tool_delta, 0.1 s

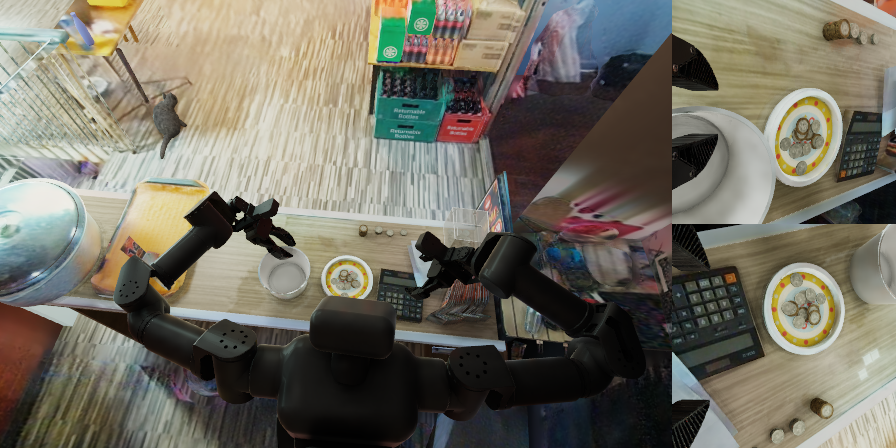R 231 1040 423, -44 87 23, 46 -1 89, 105. L -147 1113 542, 65 74 -19, -12 -14 -98, 39. Camera 1192, 0 87 50, 100 0 0

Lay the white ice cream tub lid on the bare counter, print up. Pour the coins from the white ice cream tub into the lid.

R500500500 L509502489500500500502
